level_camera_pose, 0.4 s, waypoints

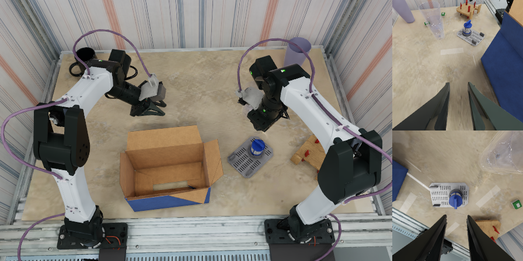R 191 775 462, -3 99 10, 74 -4 67, 33. L -114 780 523, 76 64 -5, -7 0 -100, 29. Camera 936, -1 87 50, 100 1 0
R548694366497599510574496567033 L471695381576564495493500400029

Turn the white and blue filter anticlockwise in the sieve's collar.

R549702364499600506573497569034 L471695381576564495493501400030
